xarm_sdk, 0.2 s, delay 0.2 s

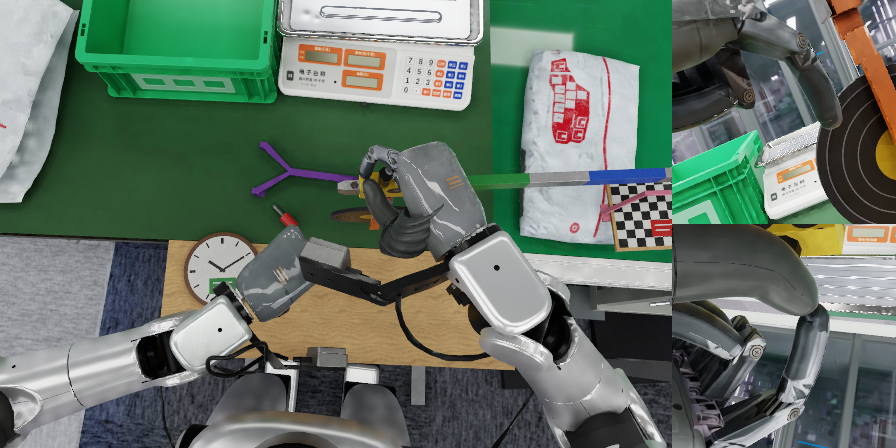R 374 -37 353, 35 39 -85, 90 12 43, 0, tips 59 148 86, 64 132 127, 26 100 80, 22 99 84, 8 124 87. L 305 10 163, 54 -28 -79, -52 63 -58, 67, tips 47 -113 134, 25 -157 151, -11 -109 87, -17 -112 85, -26 -133 88. Camera 209 -22 908, 20 2 -98, 9 -100 0
right.set_servo_cartesian([373.5, -36.9, 352.7, 153.4, -17.9, 106.5])
right.set_gripper_position(0)
right.move_thumb(58.7, 148.1, 86.4)
right.move_index(63.8, 131.9, 127.4)
right.move_middle(26.0, 100.2, 80.3)
right.move_ring(22.4, 98.6, 83.6)
right.move_little(8.2, 123.9, 87.2)
left.set_servo_cartesian([304.8, 10.5, 162.9, -144.0, 11.4, -132.2])
left.set_gripper_position(540)
left.move_thumb(46.8, -113.5, 134.0)
left.move_index(25.2, -157.2, 151.1)
left.move_middle(-11.1, -109.1, 86.9)
left.move_ring(-17.1, -111.6, 85.2)
left.move_little(-26.3, -133.0, 88.5)

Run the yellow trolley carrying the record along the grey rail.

right.set_servo_cartesian([382.6, -30.8, 345.4, 153.6, -17.7, 106.4])
right.move_thumb(58.9, 148.0, 86.7)
right.move_index(63.7, 131.7, 127.3)
right.move_ring(22.4, 98.6, 83.7)
left.set_servo_cartesian([304.9, 10.6, 162.9, -144.0, 11.4, -132.1])
left.set_gripper_position(559)
left.move_thumb(46.7, -113.7, 133.8)
left.move_index(25.2, -157.0, 151.1)
